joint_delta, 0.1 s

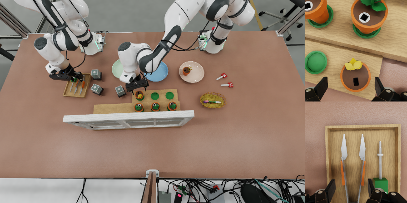R joints 15 -8 -24 -170 -11 167 7, 340 -561 66, 8 -1 -100, -9 -100 0, 62. L joints -59 49 1 -75 21 125 -86, 455 -82 94, 29 11 -95, 28 -96 -3, 86. Camera 823 26 935, -33 -2 -94, 0 100 -2

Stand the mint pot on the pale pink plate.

L504508500500502525500501
